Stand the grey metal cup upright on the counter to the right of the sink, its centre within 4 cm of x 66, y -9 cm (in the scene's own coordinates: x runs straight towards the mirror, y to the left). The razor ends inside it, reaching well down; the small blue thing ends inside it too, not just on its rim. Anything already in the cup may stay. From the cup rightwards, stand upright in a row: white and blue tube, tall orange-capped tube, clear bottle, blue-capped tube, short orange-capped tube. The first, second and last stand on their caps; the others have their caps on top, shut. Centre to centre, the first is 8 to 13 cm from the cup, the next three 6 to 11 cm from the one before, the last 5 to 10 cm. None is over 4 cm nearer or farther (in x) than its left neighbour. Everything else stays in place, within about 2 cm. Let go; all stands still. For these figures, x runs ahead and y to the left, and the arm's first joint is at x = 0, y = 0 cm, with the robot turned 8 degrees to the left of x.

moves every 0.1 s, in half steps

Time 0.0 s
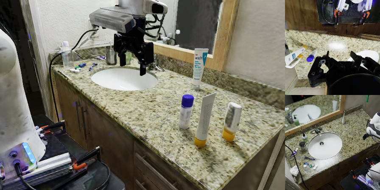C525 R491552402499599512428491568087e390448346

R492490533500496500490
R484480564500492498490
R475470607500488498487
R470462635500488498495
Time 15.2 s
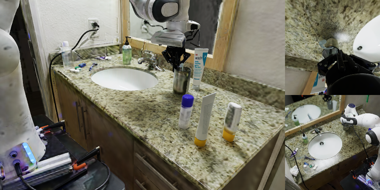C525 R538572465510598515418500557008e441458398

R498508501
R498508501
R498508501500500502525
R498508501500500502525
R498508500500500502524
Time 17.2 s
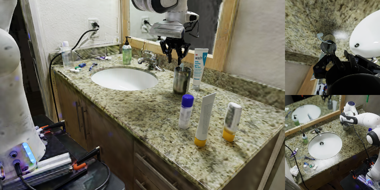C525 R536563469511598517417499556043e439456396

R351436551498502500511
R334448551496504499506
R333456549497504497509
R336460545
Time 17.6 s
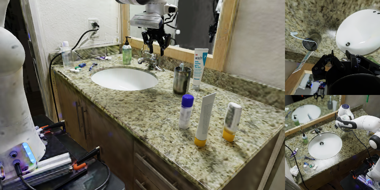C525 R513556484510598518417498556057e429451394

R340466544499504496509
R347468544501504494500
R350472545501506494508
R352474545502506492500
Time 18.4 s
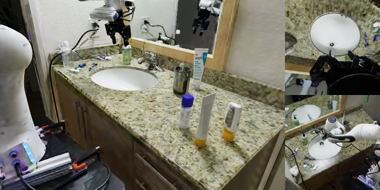C525 R468552507511597521417498556073e416448392

R360480547502506490507
R362482548504506491500
R364482550504506491507
R365482552504506493500
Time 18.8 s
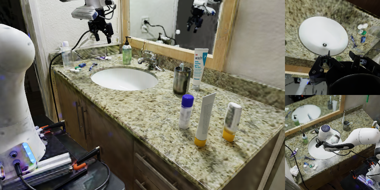C525 R446551516513596523417498556081e413448394

R368484555504506493508
R371486562502506492500
R370488564502506492500
R368492564500506492500
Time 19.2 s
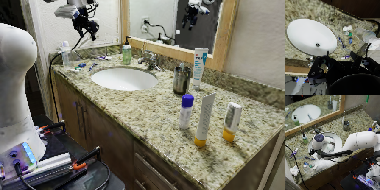C525 R426550525514596526417497556087e410449397

R369492560500506492500
R370492556500506492500
R379490548501506490500
R386490541501506490500
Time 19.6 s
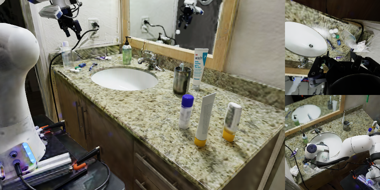C525 R401550535515595528417496556087e407452405

R404490527501506490500
R417488518498506491500
R442488500498506491500
R460486488498506491500
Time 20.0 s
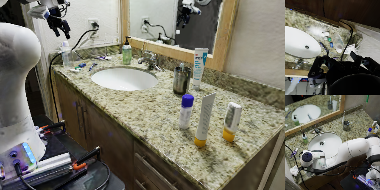C525 R387551538515595528417497556087e404455409

R483486485501506490500
R498484485501506490500
R508486485500506492500
R512486486498506491500
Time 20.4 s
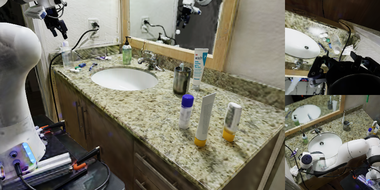C525 R384551538516595529417497556087e403455409

R512486486498506491500
R512486486498506491500
R512484486500506492500
R511484488500506492500
R511484488500506492500
R511484488500506492500
R511484488500506492500
R511484488500504492500
R511484488498504491500
R511484488498504491500
R511484488498504491500
R511484488500504492500
R511484488500504492500
R509486488500504492500
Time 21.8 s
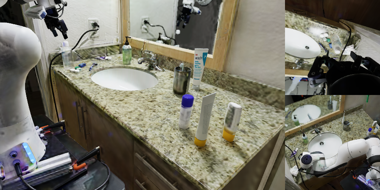C525 R385550538516595528418497557087e403455409

R507486487500504494500
R507486487500504494500
R505486487500504494500
R505486487500504494500
R505486489500504494500
R505486489500504494500
R507486489500504494500
R512512495500506492500
R516540500501506490500
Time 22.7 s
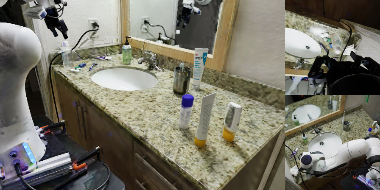C525 R385551538518594528418498558087e403455410

R518564502501506490500
R517580506500504492500
R514578510501504494500
R512572509
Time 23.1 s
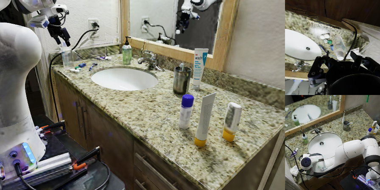C525 R387563538521594526419502559087e403458415

R511554507
R509540506
R507524504
R505516503505500497500
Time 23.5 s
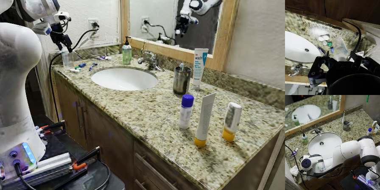C525 R388570539521595525419502559087e404461418

R504506501505500497460
R504500499505502497460
R504496499505502495460
R504494499505502495460
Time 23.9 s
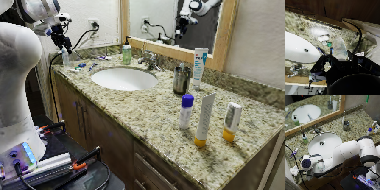C525 R388571540520594526419501559062e404461419

R503494497503502495460
R505494497503502497460
R505494497503502497460
R505494497503502497460
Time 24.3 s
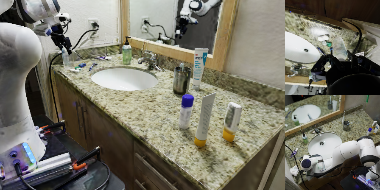C525 R388571540521594526419501559061e404461419

R505494497
R505494497
R505494497
R503494497
R503470497
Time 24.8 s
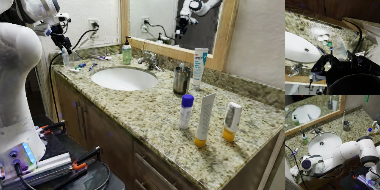C525 R388571540522594526420502560061e403461419

R503446495
R503434495
R502428492
R501444490
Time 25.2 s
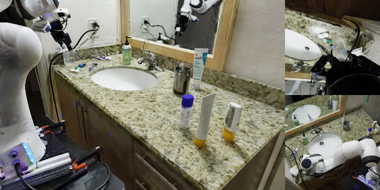C525 R389565541523593529420501560061e403460417

R499464487
R495480488
R495488488493498502490
R493490488493496502490
R493490488495496503490
R493490488495496503490
R493490488495496503490
R493490488495496503490
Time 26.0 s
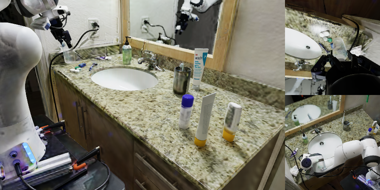C525 R390562541523593529420501561061e403459415

R493490488495496503490
R494490490
R498492491
R500494494
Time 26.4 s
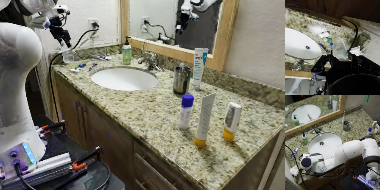C525 R388561540522593528419501559061e403458415

R501498494
R501500494
R503500495
R501500494
R503500497
R503500497
R501500496
R503500497
R503500497
R501500496
R503500497
R503500497
R530496472498502500490
R557490446
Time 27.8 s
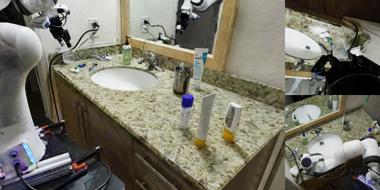C525 R389561539522594528419501559061e403457413

R589488417498504500490
R613486397500506500490
R624488385
R625490379504504501490
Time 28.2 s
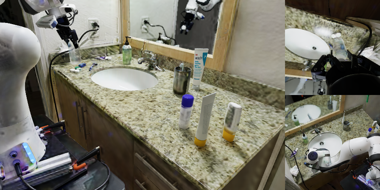C525 R403560529523594525421503561061e406453405

R622492376504504501490
R618494377504504501490
R615494381504504501490
R614494384506504501490
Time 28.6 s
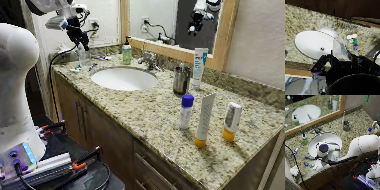C525 R424560510524594523423504564061e407447390

R615494387506504501490
R617492389506502501490
R616492391506502501490
R618492394506502500490
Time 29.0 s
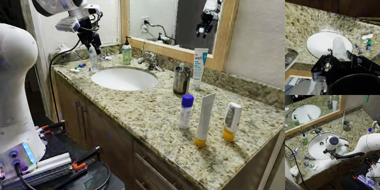C525 R442560494524594523425503566061e407444378

R617494396506504500490
R617494397506504500490
R616494399506504500490
R618494402506502500490
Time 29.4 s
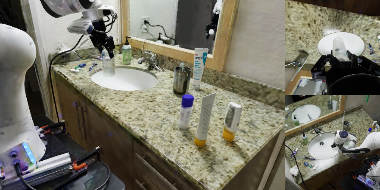C525 R459560480524595522426503568061e407444369

R619494404506502500490
R621494407506504500490
R622494409507504498490
R624496410507504498490
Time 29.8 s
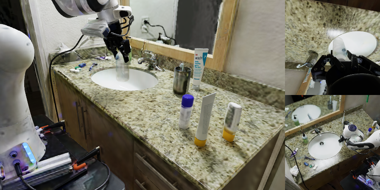C525 R479560462524595522428502570061e408444363

R625496412505504497490
R627498413505504497490
R631496414505504497490
R635496416503504497490
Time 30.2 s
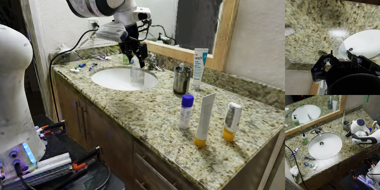C525 R496560447523595523430500572061e410444360

R642496418503504495490
R650498422501504494490
R657502424500504494490
R661506425498504493490
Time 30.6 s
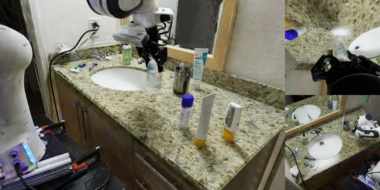C525 R514560433523594525432498573061e414445361

R665508426496504493490
R667508427496504493490
R670508432493504494490
R671510434491504494490
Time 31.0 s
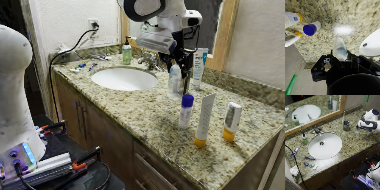C525 R534561421525593526434497575061e422446370

R675510437491504496490
R679514438488504497490
R680518442488504497490
R681520447488504497490
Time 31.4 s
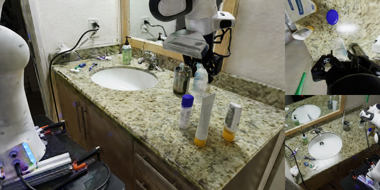C525 R552561413526593525436497577061e431449383

R671524469490502498490
R660528487492502500490
R639530513494502500490
R622532531494502500490
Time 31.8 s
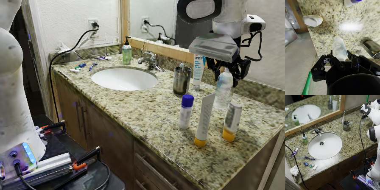C525 R574563409527594523437499578061e446459393

R590538529
R561542520
R541540508
R529532501
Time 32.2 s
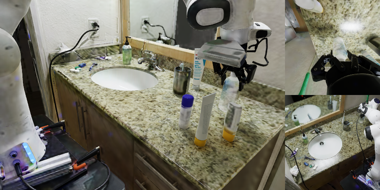C525 R580569412526594521437500577061e452465397

R525524498
R523522498
R523516498
R525512498
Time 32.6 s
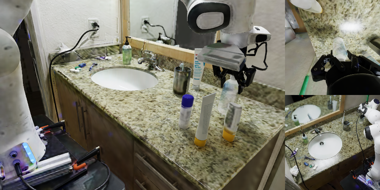C525 R580571412526594521437499578061e454467398

R525508498
R525506498
R525506498
R525506498
R525506498
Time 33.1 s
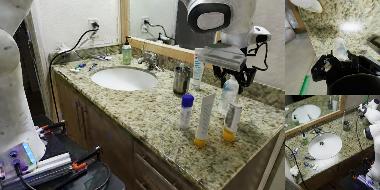C525 R580571413526594522437499578061e454467398

R521506497
R517506498
R511504499
R506502500
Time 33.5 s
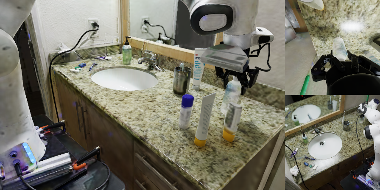C525 R583572412527594521437500578061e455468398

hold
hold
hold
hold
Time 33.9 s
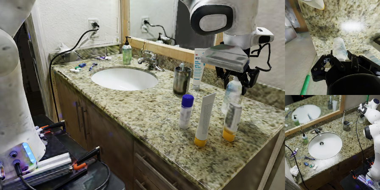C525 R583572412527594521437501578061e456468398

hold
hold
R498502500500500500520
R498500500500500500520
